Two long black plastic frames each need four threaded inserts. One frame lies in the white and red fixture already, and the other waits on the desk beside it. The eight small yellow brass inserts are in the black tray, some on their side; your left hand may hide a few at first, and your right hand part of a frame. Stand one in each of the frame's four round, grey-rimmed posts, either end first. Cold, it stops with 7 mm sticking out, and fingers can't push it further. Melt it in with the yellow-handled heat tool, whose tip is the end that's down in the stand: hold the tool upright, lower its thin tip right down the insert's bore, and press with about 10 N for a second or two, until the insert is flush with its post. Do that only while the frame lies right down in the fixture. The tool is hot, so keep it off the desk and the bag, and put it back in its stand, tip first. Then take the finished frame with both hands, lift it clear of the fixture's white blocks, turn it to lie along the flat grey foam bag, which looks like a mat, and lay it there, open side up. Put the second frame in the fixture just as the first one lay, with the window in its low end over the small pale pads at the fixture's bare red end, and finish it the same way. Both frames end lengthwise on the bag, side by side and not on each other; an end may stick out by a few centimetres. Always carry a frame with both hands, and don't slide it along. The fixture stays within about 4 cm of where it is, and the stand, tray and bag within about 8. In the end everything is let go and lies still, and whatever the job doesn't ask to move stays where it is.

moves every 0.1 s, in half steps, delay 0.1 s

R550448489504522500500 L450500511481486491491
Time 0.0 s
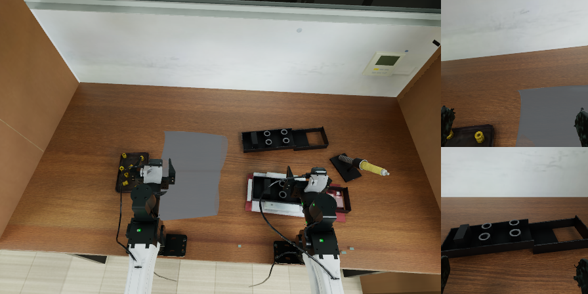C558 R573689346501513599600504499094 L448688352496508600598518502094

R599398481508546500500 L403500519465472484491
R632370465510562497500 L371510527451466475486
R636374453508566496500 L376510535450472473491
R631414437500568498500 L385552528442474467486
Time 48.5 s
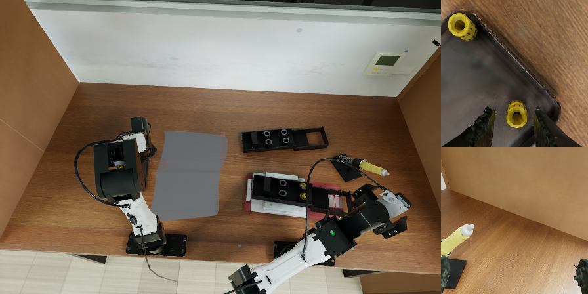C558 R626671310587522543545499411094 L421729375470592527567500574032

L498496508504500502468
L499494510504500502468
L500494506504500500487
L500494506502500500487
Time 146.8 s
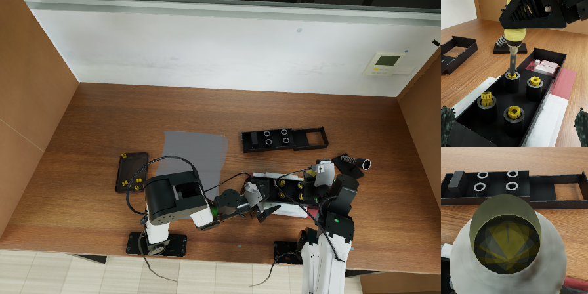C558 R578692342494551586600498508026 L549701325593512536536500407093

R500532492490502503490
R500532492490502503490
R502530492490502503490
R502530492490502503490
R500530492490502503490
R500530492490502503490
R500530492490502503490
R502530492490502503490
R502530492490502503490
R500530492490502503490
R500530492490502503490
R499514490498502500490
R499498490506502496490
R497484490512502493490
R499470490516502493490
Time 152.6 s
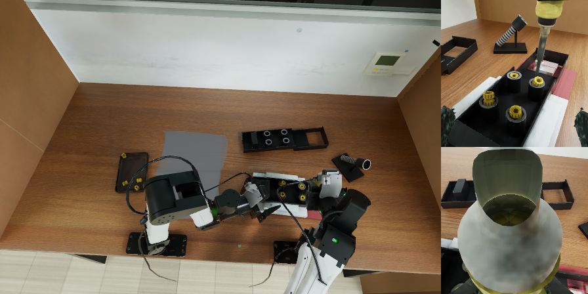C558 R578682331499546589600495503026 L549701325593512536536500407093

R494494498
R494494500
R494494500
R496496500
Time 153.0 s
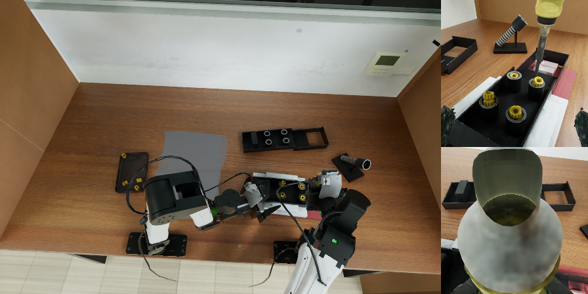C558 R577682331499545589600495504026 L549701325593512536536500407093

R498496500
R498496500
R498496500
hold
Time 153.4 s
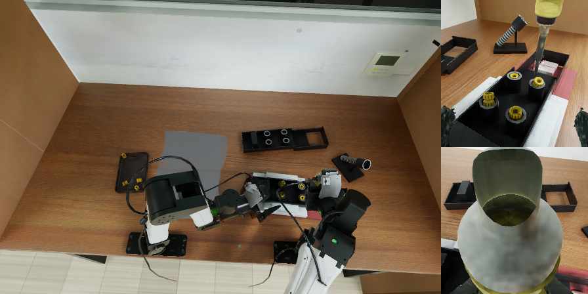C558 R577682331498545589600496505026 L549701325593512536536500407093

hold
R504496500
R506496500
R506496500
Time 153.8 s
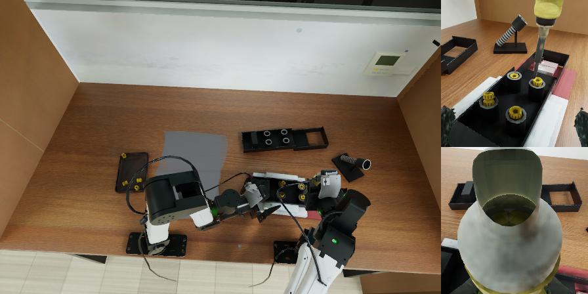C558 R576682331496545589600498506026 L549701325593512536536500407093

R506488494504504494490
R505480486508506492490
R505482488508504492490
R502486494506500492490
R498494500504496494490
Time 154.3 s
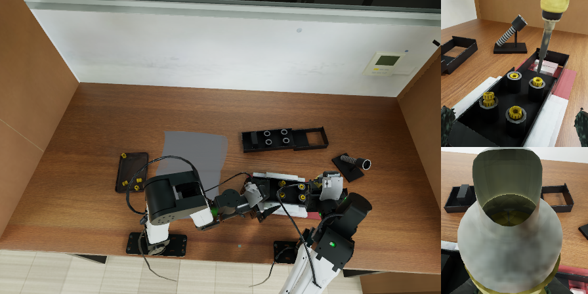C558 R577680330500543590600496502026 L549701325593512536536500407093

R496496500502496494490
R498496500502498494490
hold
hold
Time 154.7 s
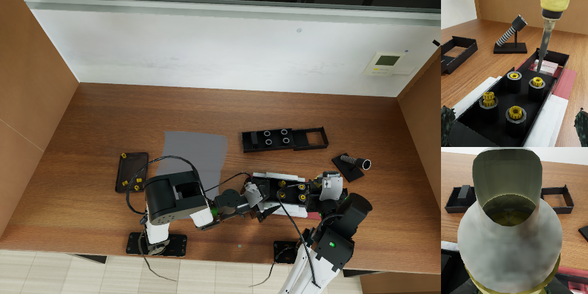C558 R577680330499542591600496503026 L549701325593512536536500407093

hold
hold
hold
hold
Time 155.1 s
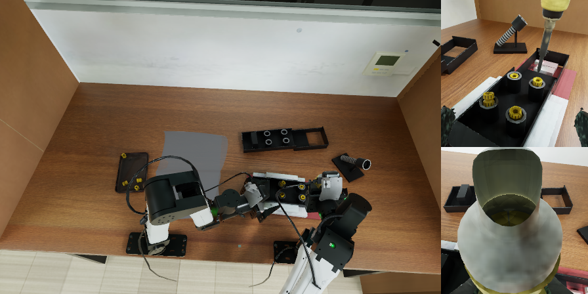C558 R577680330500543590600494503026 L549701325593512536536500407093

hold
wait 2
R500504504496498504490
R500510508494496508490
R503516510491496511490
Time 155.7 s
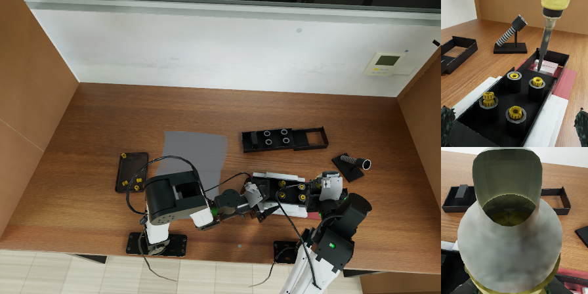C558 R577680330500543590600494503026 L549701325593512536536500407093

R501520510489496513490
R503520510489498511490
R504520508489500511490
R506524508487502513490
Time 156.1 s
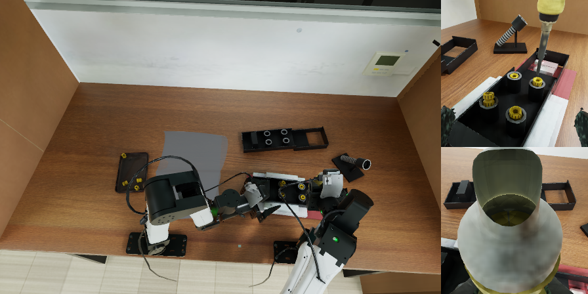C558 R578682331498547588600497504026 L549701325593512536536500407093

R509526510485502513490
R511528509485502513490
R511532509483502513490
R506534506483502513490
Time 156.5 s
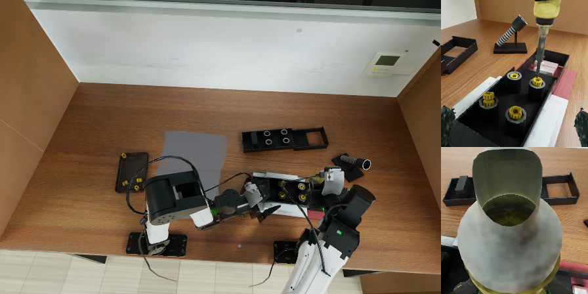C558 R579683333496550586600500504026 L549701325593512536536500407093

R506536504485502513490
R504534500487502511490
R502534498487502511490
R493544486496500504490
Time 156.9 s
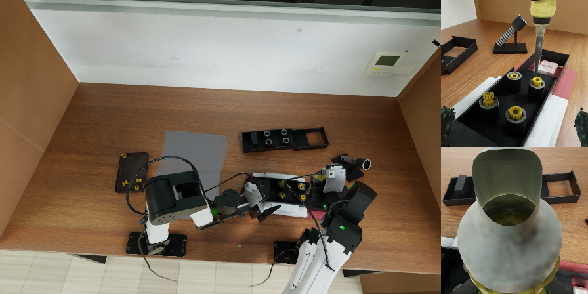C558 R580683334495552585600502504026 L549701325593512536536500407093

R489554477504500498490
R487566475504498500490
R491578482496498504490
R495584488489498511490
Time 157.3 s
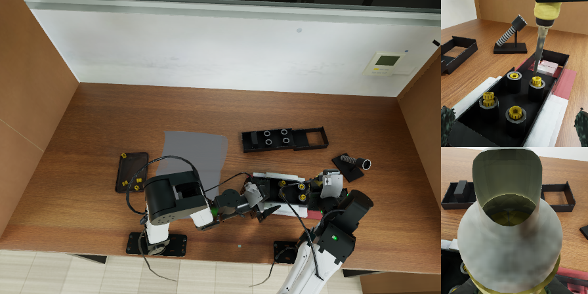C558 R579685331498544590600495505026 L549701325593512536536500407093

R496578492487498511490
R498580494483500515490
R500580494481502517490
R500580492479504517490
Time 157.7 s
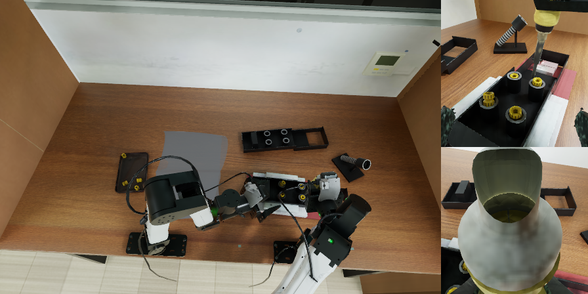C558 R578685332497541591599492507026 L549701325593512536536500407093

R502580492479504517490
R504580492477506517490
R502582494477506519490
R502582494477506519490
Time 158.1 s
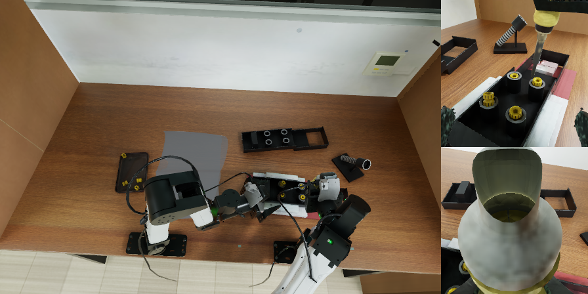C558 R578685332497540592599491507026 L549701325593512536536500407093

R504582492477506519490
R496556492485502517490
R492546494487500517490
R490546495489498519490
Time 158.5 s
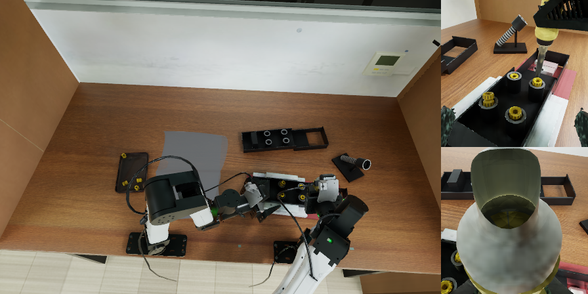C558 R579690331500545589600492504026 L549701325593512536536500407093

R492544494489500519490
R490534497491498517490
R488530499493496514490
R490528499493498512490
